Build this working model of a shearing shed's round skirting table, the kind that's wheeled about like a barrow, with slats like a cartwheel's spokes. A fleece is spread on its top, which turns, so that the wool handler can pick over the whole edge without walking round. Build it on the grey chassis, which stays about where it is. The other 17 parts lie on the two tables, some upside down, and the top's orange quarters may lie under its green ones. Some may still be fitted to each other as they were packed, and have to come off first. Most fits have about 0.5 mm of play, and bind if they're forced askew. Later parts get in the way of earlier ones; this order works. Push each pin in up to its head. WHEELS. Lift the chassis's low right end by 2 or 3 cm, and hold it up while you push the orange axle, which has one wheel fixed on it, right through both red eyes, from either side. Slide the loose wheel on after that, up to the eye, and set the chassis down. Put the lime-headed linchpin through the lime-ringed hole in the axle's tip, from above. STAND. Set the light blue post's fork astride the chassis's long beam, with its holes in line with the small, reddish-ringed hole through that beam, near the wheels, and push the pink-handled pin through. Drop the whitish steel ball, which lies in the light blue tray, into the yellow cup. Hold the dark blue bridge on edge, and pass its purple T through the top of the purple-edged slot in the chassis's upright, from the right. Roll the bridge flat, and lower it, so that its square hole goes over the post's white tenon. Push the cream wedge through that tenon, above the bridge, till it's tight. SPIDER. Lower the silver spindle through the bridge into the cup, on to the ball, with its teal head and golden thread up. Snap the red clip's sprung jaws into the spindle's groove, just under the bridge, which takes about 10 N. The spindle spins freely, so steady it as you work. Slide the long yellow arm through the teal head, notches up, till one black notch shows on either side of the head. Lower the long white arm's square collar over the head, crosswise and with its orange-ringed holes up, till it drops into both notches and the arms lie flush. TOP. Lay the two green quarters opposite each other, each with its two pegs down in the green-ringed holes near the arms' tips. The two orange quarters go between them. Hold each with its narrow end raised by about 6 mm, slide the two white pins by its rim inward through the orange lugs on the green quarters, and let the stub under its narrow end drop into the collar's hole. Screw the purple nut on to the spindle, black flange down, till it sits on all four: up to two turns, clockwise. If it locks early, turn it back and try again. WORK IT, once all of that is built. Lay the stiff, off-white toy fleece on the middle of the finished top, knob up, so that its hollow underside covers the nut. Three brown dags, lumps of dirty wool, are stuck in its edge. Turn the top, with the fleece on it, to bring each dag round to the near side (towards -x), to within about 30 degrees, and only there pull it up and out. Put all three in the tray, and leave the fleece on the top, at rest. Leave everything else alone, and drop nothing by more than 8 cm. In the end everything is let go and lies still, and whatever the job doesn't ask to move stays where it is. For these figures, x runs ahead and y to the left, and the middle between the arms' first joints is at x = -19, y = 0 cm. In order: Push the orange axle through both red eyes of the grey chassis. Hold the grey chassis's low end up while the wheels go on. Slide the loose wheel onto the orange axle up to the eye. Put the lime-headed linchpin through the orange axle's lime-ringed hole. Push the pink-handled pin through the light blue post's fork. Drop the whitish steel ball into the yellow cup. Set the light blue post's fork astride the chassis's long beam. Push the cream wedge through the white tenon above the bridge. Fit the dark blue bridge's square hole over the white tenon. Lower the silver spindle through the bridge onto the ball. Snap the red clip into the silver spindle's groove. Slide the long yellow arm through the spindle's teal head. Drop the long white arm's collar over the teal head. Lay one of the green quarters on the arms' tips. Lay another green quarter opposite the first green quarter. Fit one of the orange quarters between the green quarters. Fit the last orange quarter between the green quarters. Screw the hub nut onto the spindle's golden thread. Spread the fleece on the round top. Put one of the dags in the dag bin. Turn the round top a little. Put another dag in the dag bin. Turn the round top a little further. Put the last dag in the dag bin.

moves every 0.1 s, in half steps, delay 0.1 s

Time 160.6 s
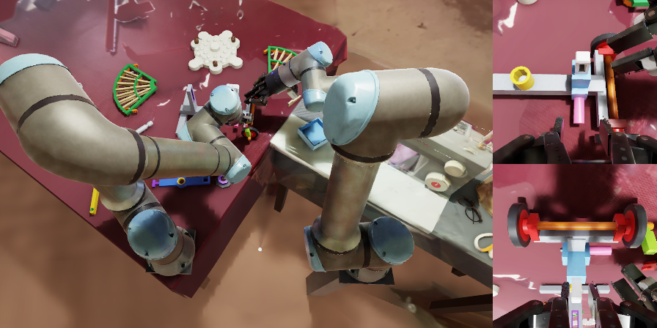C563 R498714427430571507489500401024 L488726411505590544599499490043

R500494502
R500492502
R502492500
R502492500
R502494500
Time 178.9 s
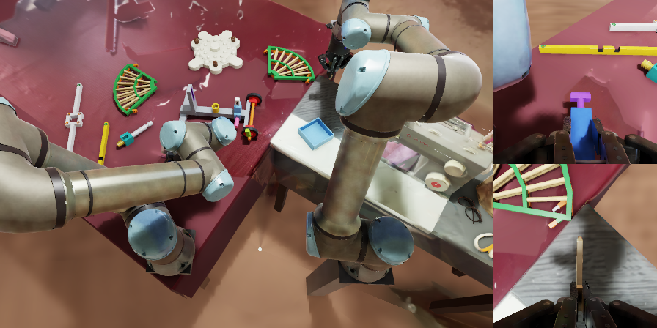C563 R578712453498600498598503517007 L428725358430571496493499600026

R558476503502456498494
R554478503504460498494
R550482501502464498494
R544484499502468500494
R536486498500472498494
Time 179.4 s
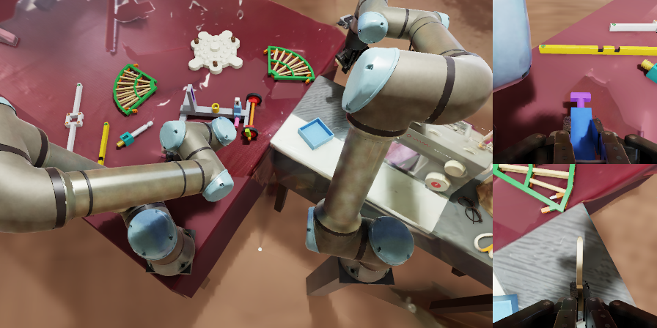C563 R591707454499600499587501550007 L428725358430571496493499600026

R532488498500478498494
R524492499500484498494
R514496499500490500494
R506498500
hold
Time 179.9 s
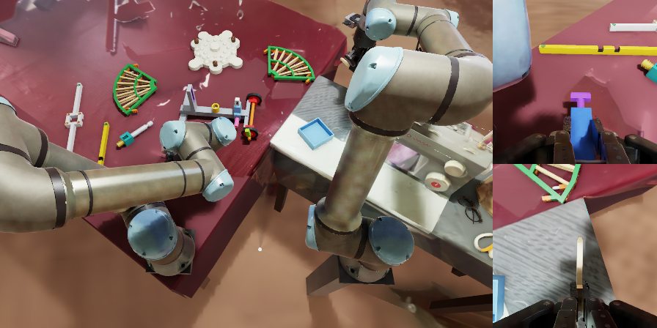C563 R596705454500600500580500560007 L428725358430571496493499600026

hold
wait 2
L506492504498500500490
L521470515490502505490
L542440532481506509490
L561414547471508512490
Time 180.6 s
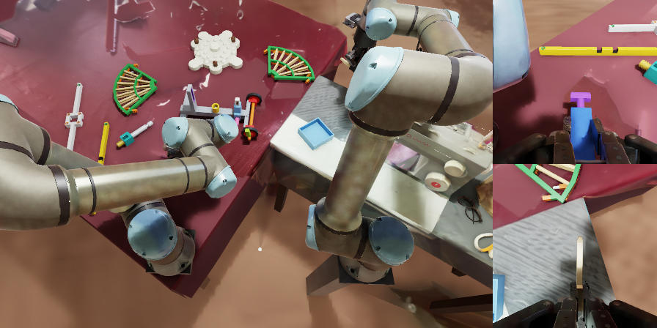C563 R596705454500600500580500560007 L430722360428570494493502600026

L569402554465510512490
L570402558463508512490
L561412556465508512490
L551430549471504510490
L532454532480504507490
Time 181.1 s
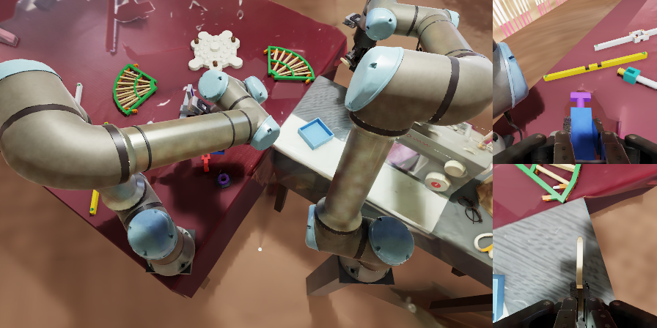C563 R596705454500600500580500560007 L445702372422559482498527596026

L515480515492502502490
L502494504
hold
hold
hold
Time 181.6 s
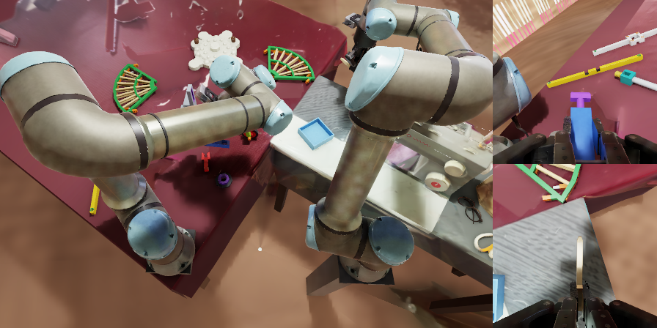C563 R596705454500600499580500560007 L448697375420557479499533594026

L502498504498500500490
L511492511492500502490
L521484525484502503490
L534478538478502505490
L545476551470504506490
L554476565464504508490
L556478575458504506490
